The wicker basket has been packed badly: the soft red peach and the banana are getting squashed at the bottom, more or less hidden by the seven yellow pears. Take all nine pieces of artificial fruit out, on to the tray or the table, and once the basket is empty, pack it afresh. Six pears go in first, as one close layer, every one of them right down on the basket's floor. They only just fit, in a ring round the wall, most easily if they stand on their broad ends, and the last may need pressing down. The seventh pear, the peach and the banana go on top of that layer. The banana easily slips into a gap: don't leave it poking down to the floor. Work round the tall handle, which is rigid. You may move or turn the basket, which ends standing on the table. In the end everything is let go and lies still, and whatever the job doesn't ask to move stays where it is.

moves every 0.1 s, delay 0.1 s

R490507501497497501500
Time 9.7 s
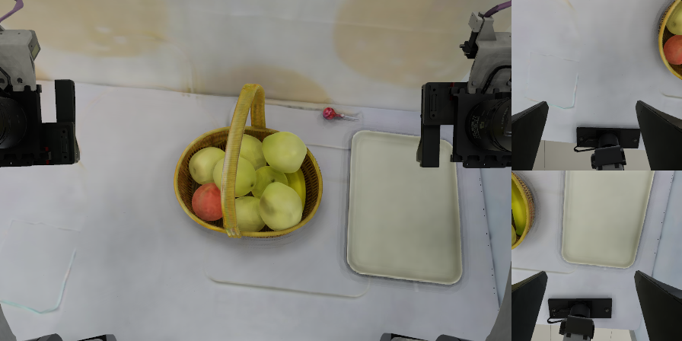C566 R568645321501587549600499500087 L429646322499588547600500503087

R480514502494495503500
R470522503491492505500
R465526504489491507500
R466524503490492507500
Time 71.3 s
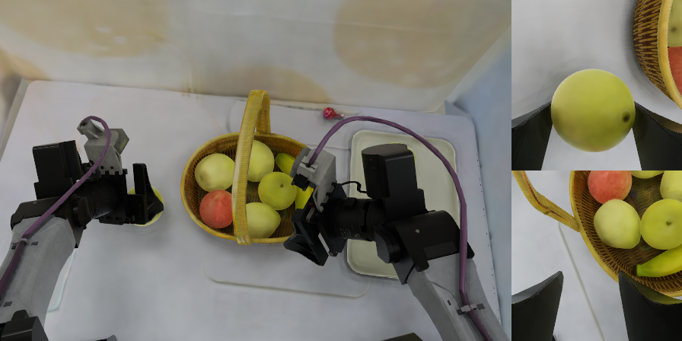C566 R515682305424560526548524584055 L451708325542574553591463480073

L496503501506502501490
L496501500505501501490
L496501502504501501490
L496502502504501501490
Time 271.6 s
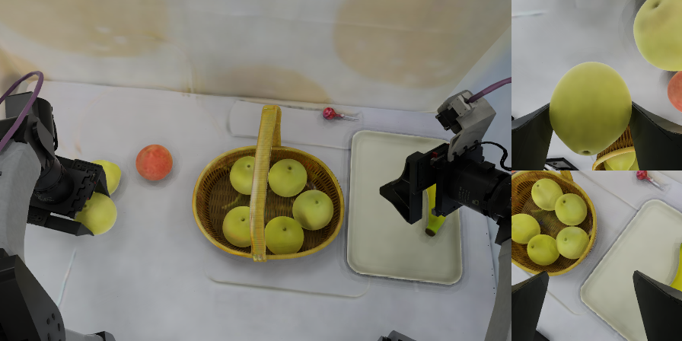C566 R555661319449557564584519550084 L432698316497600498524503597069

L536475513503497502490
L525480511503496502490
L525481511502495502490
L530482510501495502490
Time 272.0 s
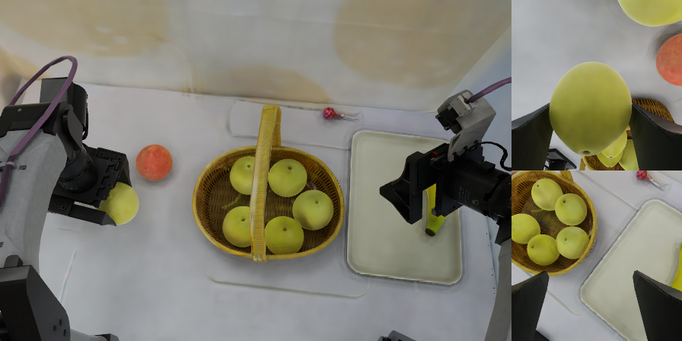C566 R555661319449557564584519550084 L443692319497600499524502597069

L537481512501496502490
L526488509501496502490
L526491509500495502490
L530491509500495503490
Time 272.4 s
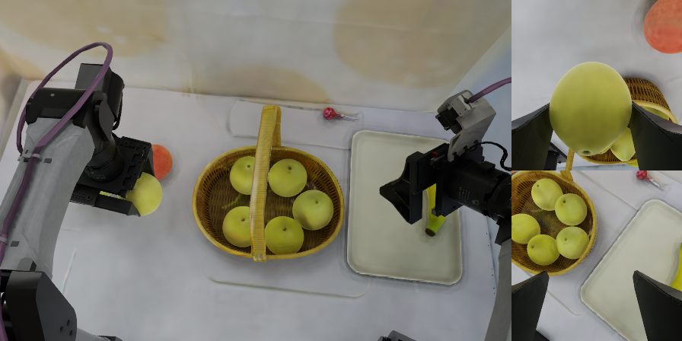C566 R555661319449557564584519550084 L455688322497600500523501597069

L538489512500495503490
L526492509500495502490
L526495510501494502490
L530497509501494502490
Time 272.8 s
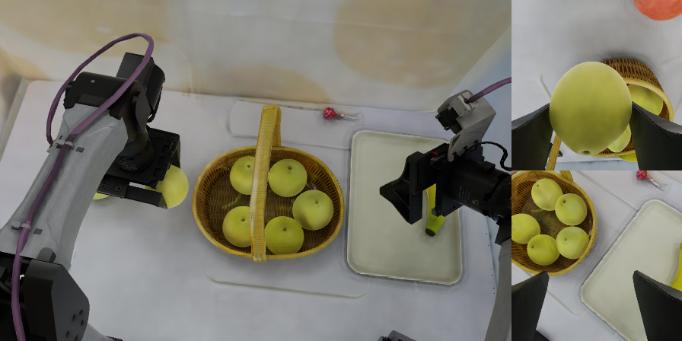C566 R555661319449557564584519550084 L465686325496600500522501598069

L539497510501495502490
L528497507500496502490
L526503508501495502490
L526507509501495502490
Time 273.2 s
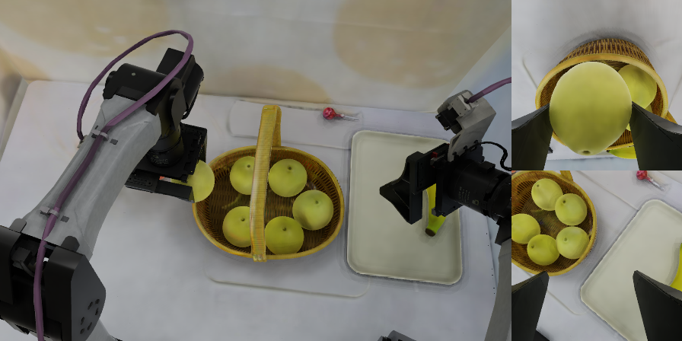C566 R555661319449557564584519550084 L476686327496600500521501598069

L527509509501495502490
L521513509501496501490
L513514508502496501490
L508514506501497501490
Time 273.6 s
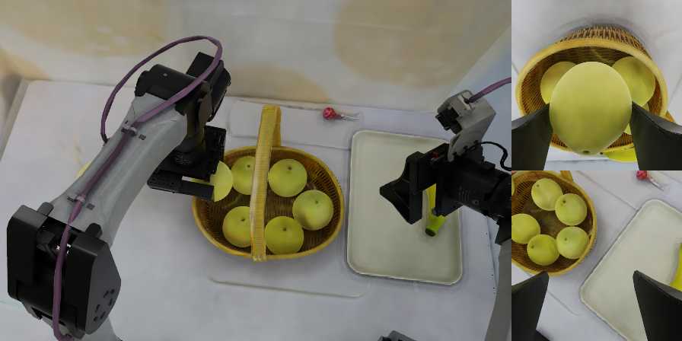C566 R555661319449557564584519550084 L483690330496600501518500598069

L505515500
L503516497498499503490
L501515496498499503490
L500515496498499503490
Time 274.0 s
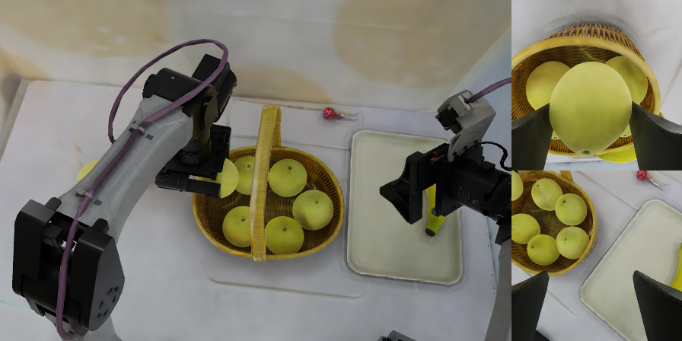C566 R555661319449557564584519550084 L485693331497600502517498599069

L499515496498499503490
L499515496498500503490
L499515496498500503490
L498512496498500503490
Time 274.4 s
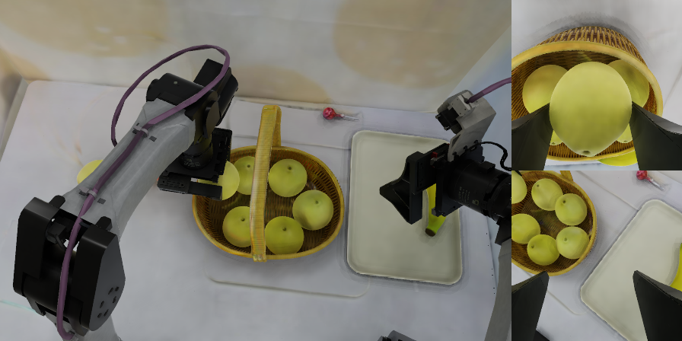C566 R555661319449557564584519550084 L485696331497600502517498599069

L498509496498500503490
L498507497498500503490
L499507497
L499507497
L499506497
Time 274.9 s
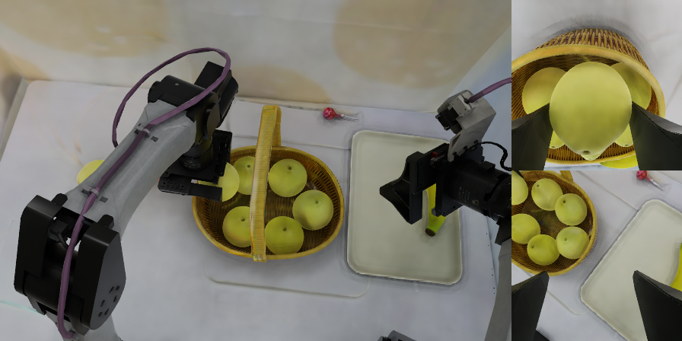C566 R555661319449557564584519550084 L485697331496600502517499599069

L499506497
L499506497
L498505497
L498504498
L498504498
L498504498
L498504498
L498504498
L498504498
L498504498
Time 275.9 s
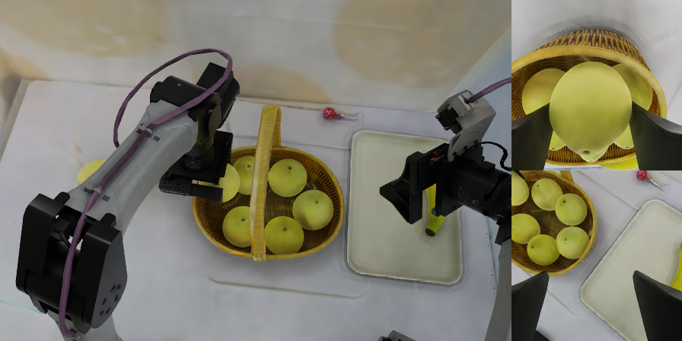C566 R555661319449557564584519550084 L485697331495600501517500599069

L498503498
L499502498
L499502498
L499501498
L499501498
L499501498
L499501498
L499501498
L499501498
hold
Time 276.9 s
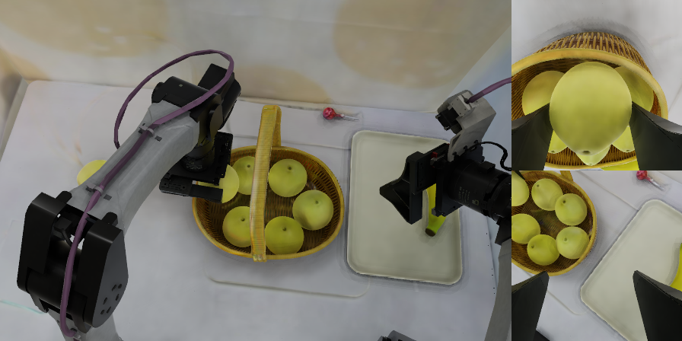C566 R555661319449557564584519550084 L485698330494600501517500599069

hold
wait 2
L500505498
L499509496
L500507497
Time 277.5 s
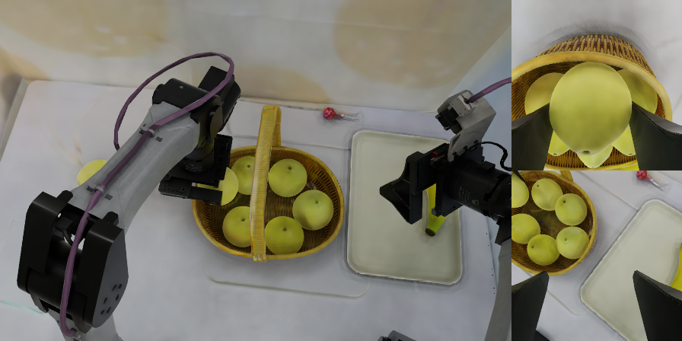C566 R555661319449557564584519550084 L484700329493600499517502599069

L500504499
L501503501503500498490
L500504500
hold
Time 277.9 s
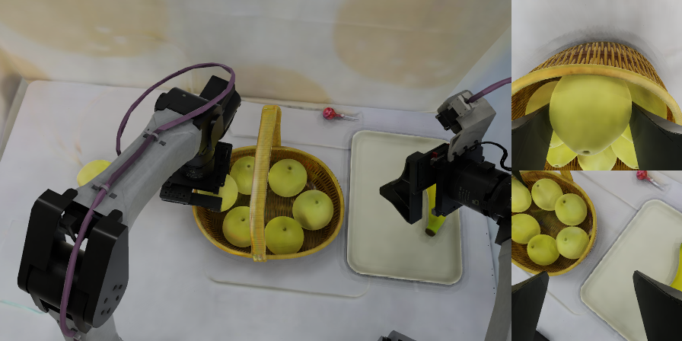C566 R555661319449557564584519550084 L484704328493600499517503599069

L500498501
L501498502
L501499502
L500496502
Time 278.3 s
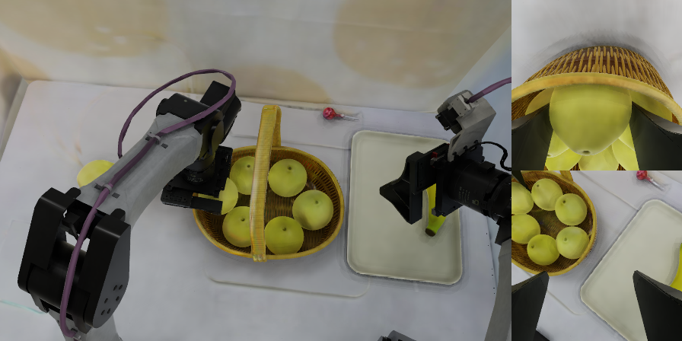C566 R555661319449557564584519550084 L484706327493600499517502598069

L500495503
L500494503
L500494503
L500494503
L500494503
L500494502
L501494502
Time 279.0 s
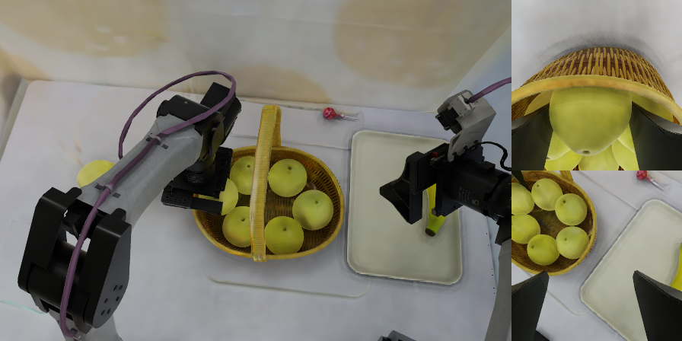C566 R555661319449557564584519550084 L485706327493600499517502598069

L501494501
L501494502
L501494501
L501494501
L501494502
L501495502
L501495502
L501495501
L501495501
L501495501
L501495501
L501495502
L501495502
L501497501
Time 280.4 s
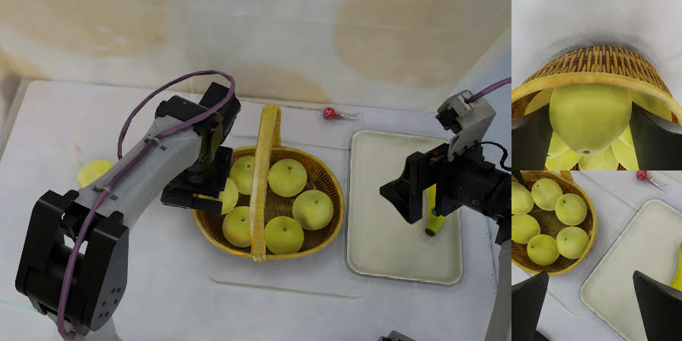C566 R555661319449557564584519550084 L485706328494600500517501598069

L501497501
L501497501
L501497501
L501500501
L502505501
L502510501
L501513499
L501515499
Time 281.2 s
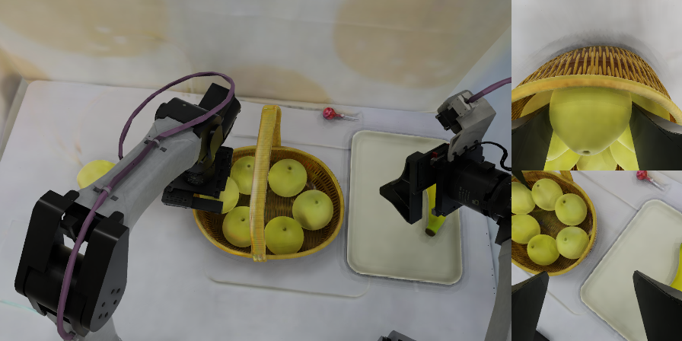C566 R555661319449557564584519550084 L485708328495600502517499598069

L500516498
L499515498
L499518497497499502490
L499520497497499502490
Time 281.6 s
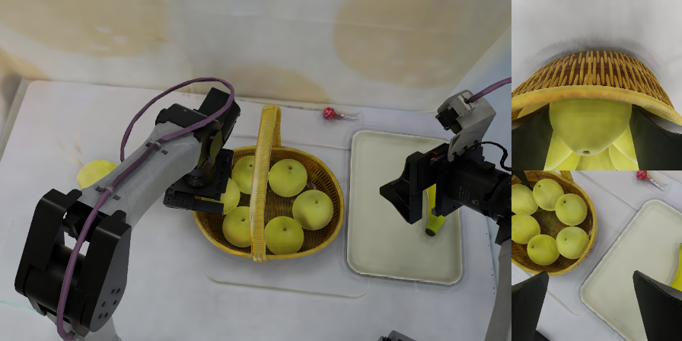C566 R555661319449557564584519550084 L485710329496600504517497598069

L499520497497499502490
L497521497496499502490
L497521497496499503490
L497522496495500503490
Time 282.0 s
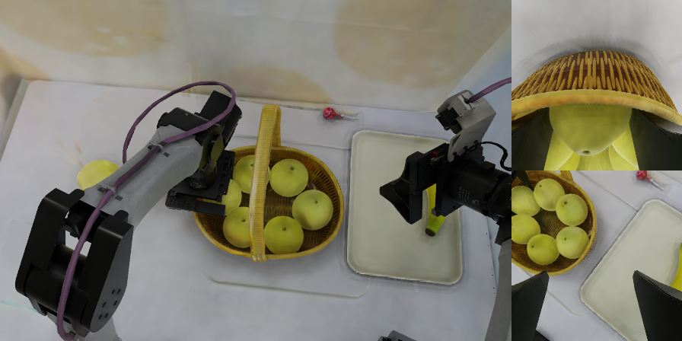C566 R555661319449557564584519550084 L486711329497600505517496598069

L496523495495500503490
L496524495495499503490
L496526495495499503490
L495525494494499503490
